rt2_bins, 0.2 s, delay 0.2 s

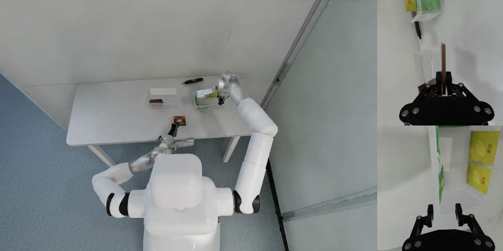R 631 -224 136, 29 1 -96, 95 11 28, 35. L 480 34 96, 85 -29 -45, -45 7 -89, 7. Camera -126 -22 1251, 46 -1 -89, -2 -100 0

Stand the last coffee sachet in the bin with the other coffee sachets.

0 128 128 128 128 128 128 118 148 136 141 126 150 126 255
